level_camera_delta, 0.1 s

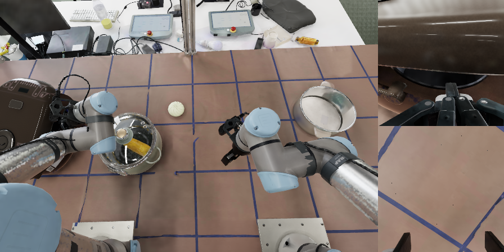R 161 694 179, 0 100 0, 80 1 60, 88. L -540 630 303, -85 53 4, -4 -15 99, 0. Camera 803, -3 91 40, 100 4 0

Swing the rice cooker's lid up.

R500500500 L494479487497498503499
